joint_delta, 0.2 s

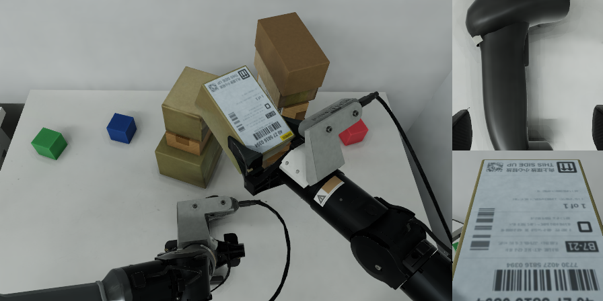R joints 37 62 -52 5 5 0, 293 -69 350, 78 59 -19, 58 -81 -9, 79. L joints -69 93 -61 31 49 -94, 210 8 103, 46 -8 -89, 7 -99 13, 79. Camera -19 -9 779, 55 -3 -83, -1 -100 3

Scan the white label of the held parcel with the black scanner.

R500500500500500500459 L486539485554557469499
